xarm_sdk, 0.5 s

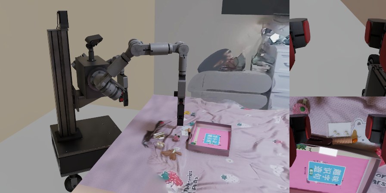R 473 -637 103, 0 0 -100, 53 85 0, 106. L 465 425 -160, 2 -1 -100, -3 -100 1, 106. Base. Head -52 38. Camera -402 -2051 859, 38 86 -34, 91 -41 0
right.set_servo_cartesian([473.0, -637.4, 103.3, -179.9, 0.1, 148.2])
right.set_gripper_position(850)
left.set_servo_cartesian([464.9, 424.7, -159.8, 179.2, -1.1, -1.5])
left.set_gripper_position(850)
base.move(0.0, 0.0, 0.0)
head.move(-52.0, 37.9)

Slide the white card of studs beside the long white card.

right.set_servo_cartesian([472.9, -638.4, 85.7, -179.9, -0.2, 148.7])
right.set_gripper_position(235)
left.set_servo_cartesian([464.8, 424.8, -159.8, 179.2, -1.1, -1.5])
